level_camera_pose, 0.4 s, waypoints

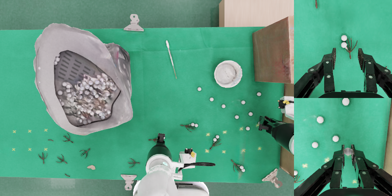R 366 827 -154, 1 100 9, 100 0 -5, 13. L -2 828 -245, 0 100 -1, -10 -1 -99, 41. Camera 889, -6 99 -10, 100 6 0
R591707211501600509600500495013 L499707189500600499490499401041

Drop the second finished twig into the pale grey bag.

R591707211501600509600500495000 L501718189500600499490499401041
